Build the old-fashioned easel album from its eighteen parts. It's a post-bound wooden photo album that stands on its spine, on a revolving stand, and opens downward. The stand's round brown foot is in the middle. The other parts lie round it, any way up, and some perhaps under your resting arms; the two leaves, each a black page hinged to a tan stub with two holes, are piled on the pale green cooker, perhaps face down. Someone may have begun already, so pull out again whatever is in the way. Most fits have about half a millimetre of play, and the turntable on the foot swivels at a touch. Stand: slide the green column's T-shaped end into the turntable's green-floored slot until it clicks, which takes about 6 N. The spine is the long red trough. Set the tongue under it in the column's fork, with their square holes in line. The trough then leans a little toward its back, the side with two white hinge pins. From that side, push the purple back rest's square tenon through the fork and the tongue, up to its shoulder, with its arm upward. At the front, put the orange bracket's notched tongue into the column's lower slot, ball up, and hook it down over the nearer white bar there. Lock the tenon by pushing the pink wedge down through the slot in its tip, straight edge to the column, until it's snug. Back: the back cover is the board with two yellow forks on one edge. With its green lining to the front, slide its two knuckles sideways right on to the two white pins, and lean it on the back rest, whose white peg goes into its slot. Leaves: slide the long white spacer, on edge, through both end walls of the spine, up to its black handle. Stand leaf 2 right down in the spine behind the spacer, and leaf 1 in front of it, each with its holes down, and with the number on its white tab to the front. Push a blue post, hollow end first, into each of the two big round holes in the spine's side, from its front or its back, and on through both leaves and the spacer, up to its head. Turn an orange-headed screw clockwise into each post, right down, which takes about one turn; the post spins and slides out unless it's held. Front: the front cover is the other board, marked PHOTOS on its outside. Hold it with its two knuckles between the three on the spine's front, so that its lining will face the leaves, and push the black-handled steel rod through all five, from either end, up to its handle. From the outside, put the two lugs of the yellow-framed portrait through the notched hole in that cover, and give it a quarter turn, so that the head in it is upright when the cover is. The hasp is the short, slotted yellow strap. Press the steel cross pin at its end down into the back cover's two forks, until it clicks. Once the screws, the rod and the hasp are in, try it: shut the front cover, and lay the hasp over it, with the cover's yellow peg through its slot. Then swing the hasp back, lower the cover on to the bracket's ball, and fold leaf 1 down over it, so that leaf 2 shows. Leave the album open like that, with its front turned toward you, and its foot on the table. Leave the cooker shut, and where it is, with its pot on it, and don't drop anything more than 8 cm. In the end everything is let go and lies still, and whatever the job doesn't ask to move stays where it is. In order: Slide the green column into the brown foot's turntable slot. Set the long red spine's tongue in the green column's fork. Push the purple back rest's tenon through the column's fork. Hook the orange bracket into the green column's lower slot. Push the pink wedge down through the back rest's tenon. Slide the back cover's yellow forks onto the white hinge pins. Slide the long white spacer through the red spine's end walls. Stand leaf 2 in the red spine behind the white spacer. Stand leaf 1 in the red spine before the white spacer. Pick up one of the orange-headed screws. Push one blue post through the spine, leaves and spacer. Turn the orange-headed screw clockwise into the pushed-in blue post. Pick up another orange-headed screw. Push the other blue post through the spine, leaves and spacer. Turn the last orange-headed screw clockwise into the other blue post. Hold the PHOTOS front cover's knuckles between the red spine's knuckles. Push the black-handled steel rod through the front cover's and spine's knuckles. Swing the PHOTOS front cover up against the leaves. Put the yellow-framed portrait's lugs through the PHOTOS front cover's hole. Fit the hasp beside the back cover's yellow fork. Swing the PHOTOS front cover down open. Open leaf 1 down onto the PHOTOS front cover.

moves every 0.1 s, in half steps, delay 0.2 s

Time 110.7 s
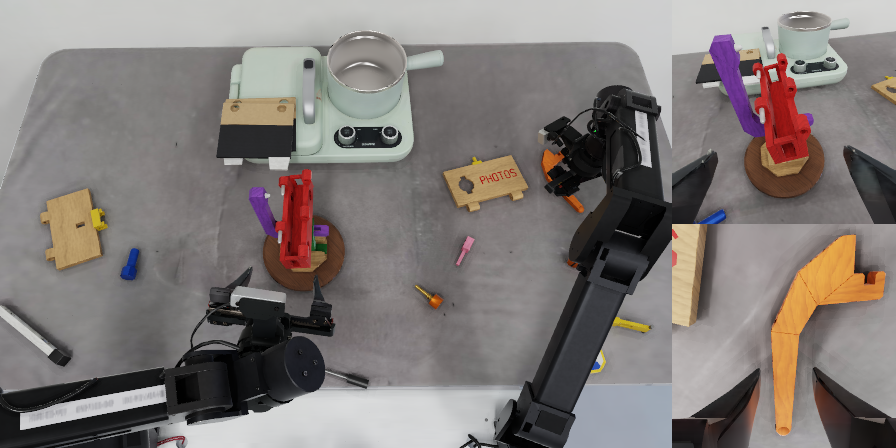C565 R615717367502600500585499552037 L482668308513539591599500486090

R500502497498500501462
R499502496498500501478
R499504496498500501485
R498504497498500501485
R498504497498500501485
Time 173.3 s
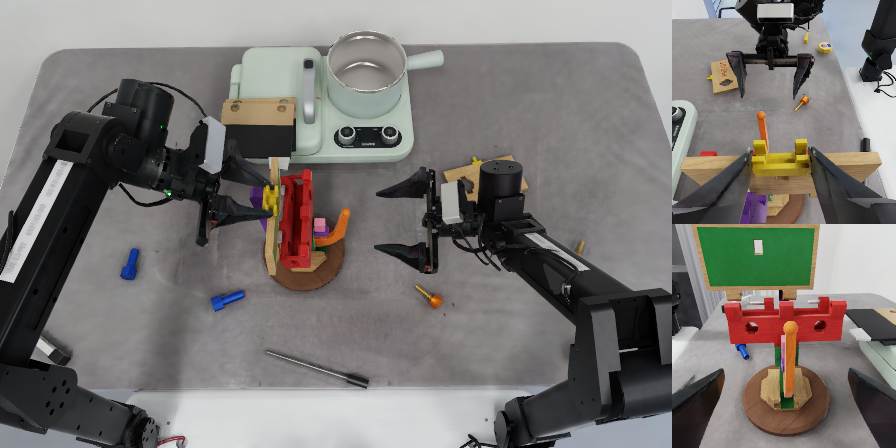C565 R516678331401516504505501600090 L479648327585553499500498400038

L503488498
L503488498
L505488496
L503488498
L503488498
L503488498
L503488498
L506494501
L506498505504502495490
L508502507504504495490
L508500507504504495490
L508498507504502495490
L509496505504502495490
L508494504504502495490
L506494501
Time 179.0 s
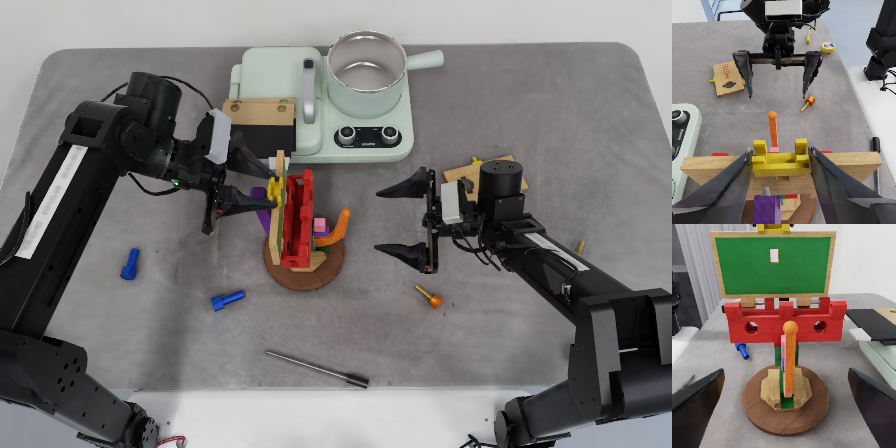C565 R516678331401516504505502600090 L480651332586552498498499400038

L502500509
L501500514
L500500513
L500500513
L501500514
L500500510
L501500504
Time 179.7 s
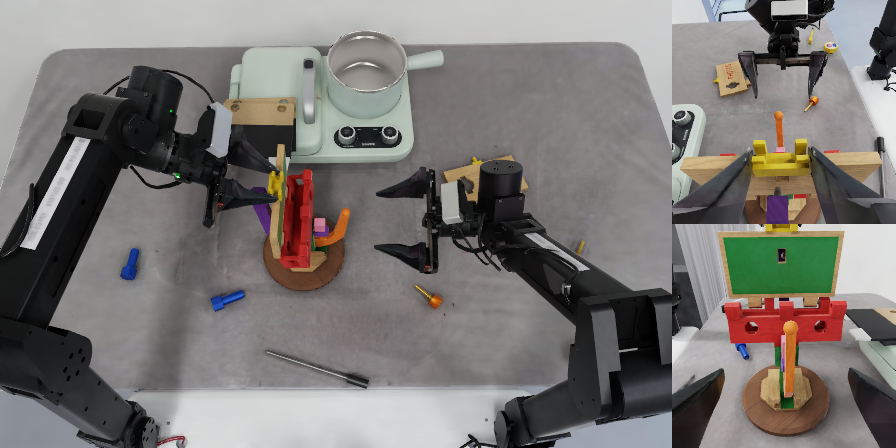C565 R516678331401516504505502600090 L480651335586551498498500400038

hold
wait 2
L493500500500500490490
L484502499499500483490
L489500499500500487490
L490500497501502489490
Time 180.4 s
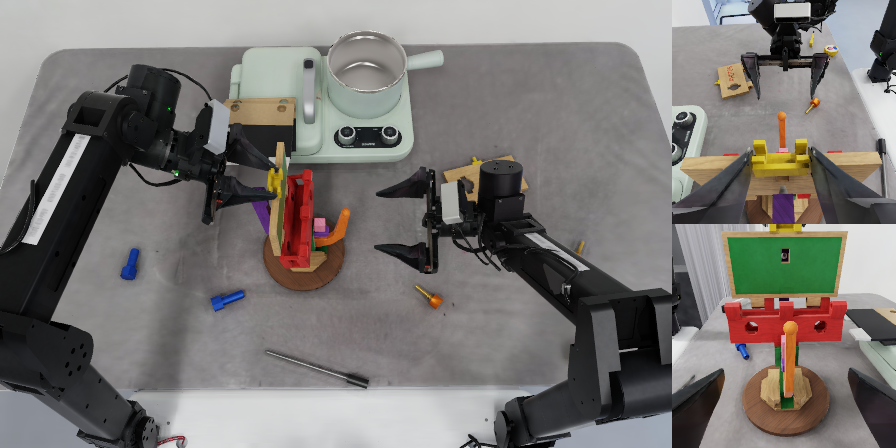C565 R516678331401516504505502600090 L478651335588547498498499400038

L489502499501502484490
L487502500499500483490
L489502499501500484490
L489502499501500484490
L489502499500500487490
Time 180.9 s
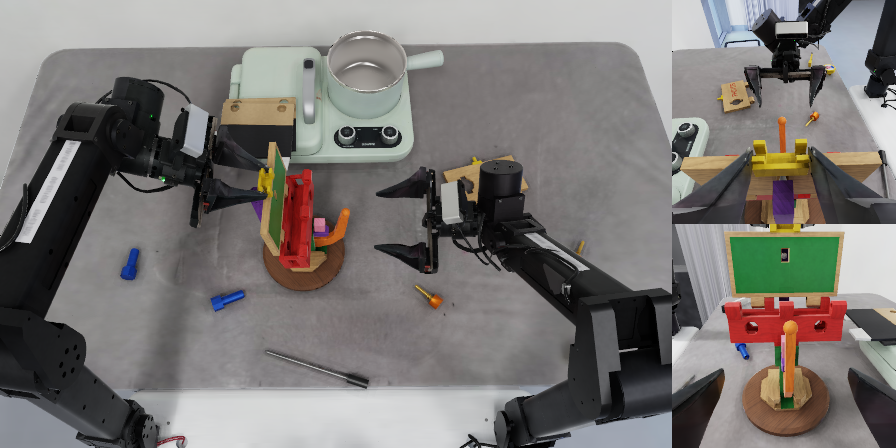C565 R516678331401516504505502600090 L475651335593536498498499400038

L494502499500500493490
hold
hold
hold
L499500498500500500521
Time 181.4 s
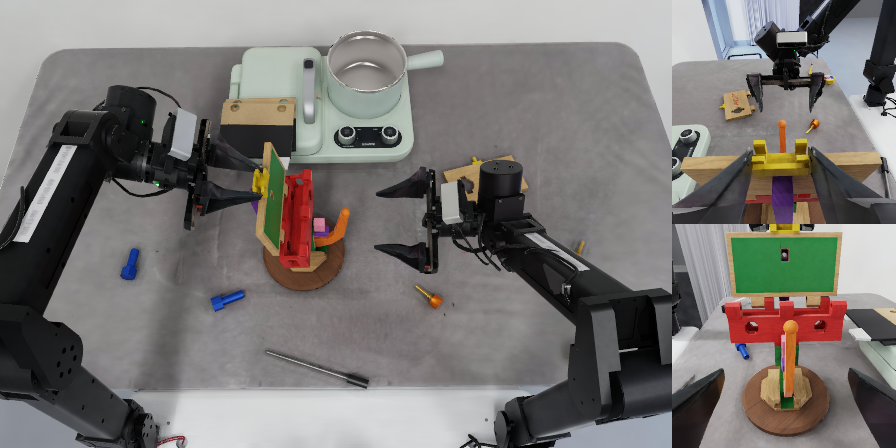C565 R516678331401516504505502600090 L474651335595531498498499400038

L499500498500500500521
L500502500500500500514
hold
hold
hold
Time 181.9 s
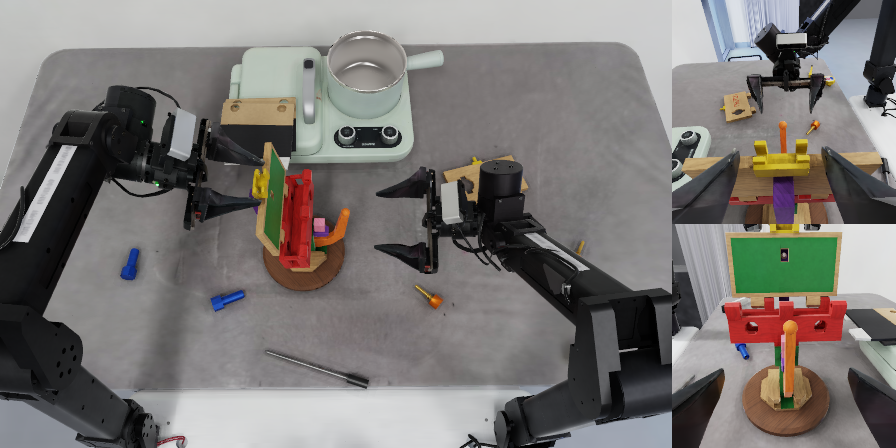C565 R516678331401516504505502600090 L474651335595530498498500400058

hold
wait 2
L489486499498500501485
L476472498498500501485
L448488507489492509493
L427514516478484514500
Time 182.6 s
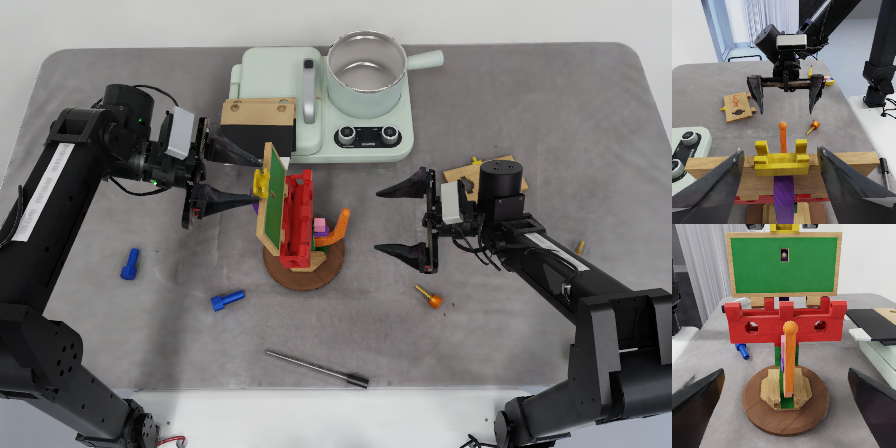C565 R516678331401516504505502600090 L472648336595530498498500400044

L405550525461468525500
L396570529452458532500
L388578525444450533500
L385578518443448531500
L380572509442446529500
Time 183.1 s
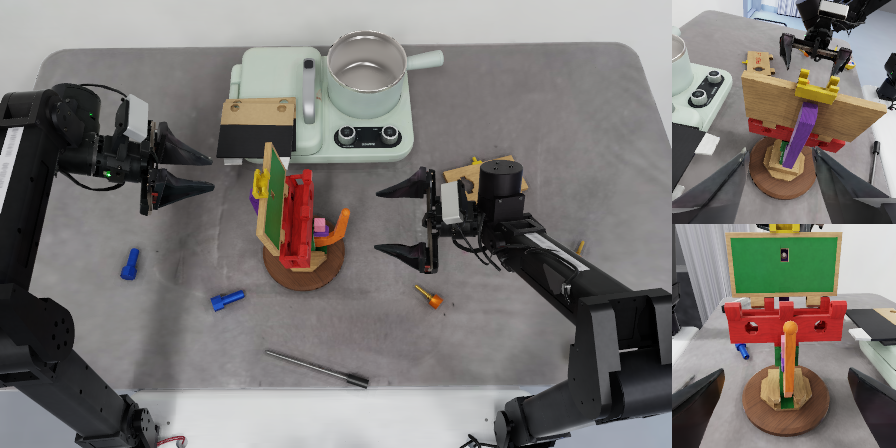C565 R516678331401516504505502600090 L450658342587548512527474407044

L379568500444444528500
L377566488444442525500
L377562481444440523500
L378560470444438523500
L380558461446438521500
